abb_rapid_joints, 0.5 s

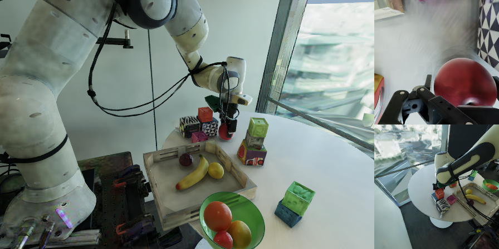R joints 14 40 2 -99 -2 137 30, 645 185 31, -1 -1 -100, 19 98 -1, 83. Camera 183 -449 488, 33 81 -48, 93 -36 3
MoveAbsJ [14.0,39.5,2.3,-98.6,-2.4,137.4,29.8], vmax, fine, tool0;
g_MoveTo 83.4;

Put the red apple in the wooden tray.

MoveAbsJ [13.8,40.3,2.4,-98.0,-2.1,138.3,29.2], vmax, fine, tool0;
g_MoveTo 40.7;
